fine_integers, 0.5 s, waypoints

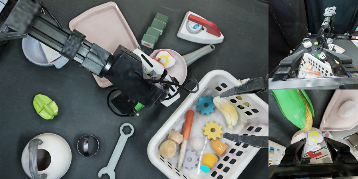R -17 34 40, -44 -2 -90, -47 -84 25, 61. L 83 179 251, 31 -95 -10, -95 -30 -7, 62. Camera 161 27 756, -14 -4 -99, -30 95 0
-1660,3375,3995,28138,-8094,-6427,6099,8347,17930,25131,14937,-11729,14280,6178

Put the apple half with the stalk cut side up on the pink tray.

-1602,3390,3988,28170,-8067,-6432,3494,8366,17925,25077,14954,-11742,14274,6178
